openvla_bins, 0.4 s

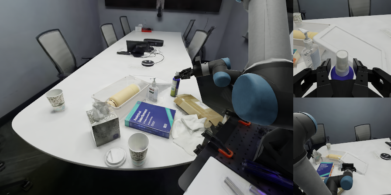R 207 -147 924, -88 15 46, 32 -52 79, 45. Camera 548, 4 -83 -56

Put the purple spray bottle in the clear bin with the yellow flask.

128 128 128 128 128 128 1
